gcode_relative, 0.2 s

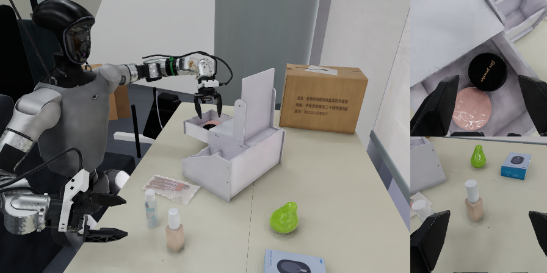R 283 -288 144, 81 50 -31, 50 -86 -7, 80. L 322 237 136, 30 -54 -78, -88 -48 0, 60. Camera 561 -673 566, -24 85 -48, 96 27 0

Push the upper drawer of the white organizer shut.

T2 G91 G1 X0.6 Y0.5 Z-0.5 A0.2 B0.0 C0.1 S59.6
